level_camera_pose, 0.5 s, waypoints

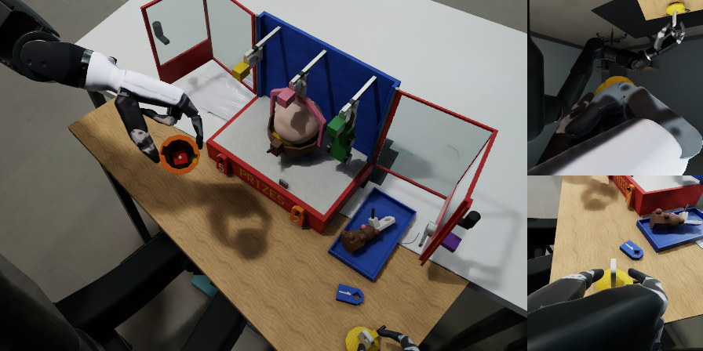R 178 759 166, -47 49 73, 84 -1 54, 31, tips -22 103 165, -24 155 181, -27 98 112, -47 103 114, -63 103 107. L -130 530 386, 33 30 -89, 94 0 35, 55, tips 48 99 159, 49 175 163, 42 111 102, 62 113 95, 78 117 89. Camera 821, 0 84 54, 100 0 0
R544690291453549573584499554031t500500500i500500500m500500500r500500500l500500500 L468633347533530411594500535055t500500500i500500500m500500500r500500500l500500500

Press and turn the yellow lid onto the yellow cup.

R543693293453550573584499554028 L468633347534529411594499535011
